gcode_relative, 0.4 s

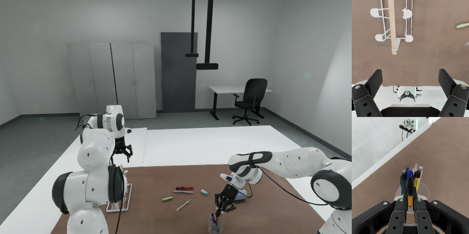R 306 -104 130, -44 59 -67, 78 62 3, 10. L 513 436 337, -15 -3 -99, 5 -100 3, 88. Camera -411 180 976, 93 -7 -36, -7 -100 0

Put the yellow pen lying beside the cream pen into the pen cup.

T1 G91 G1 X-0.5 Y0.0 Z-6.5 A0.0 B0.0 C0.0 S23.6
T2 G91 G1 X0.0 Y0.0 Z0.0 A0.0 B0.0 C0.0 S88.0
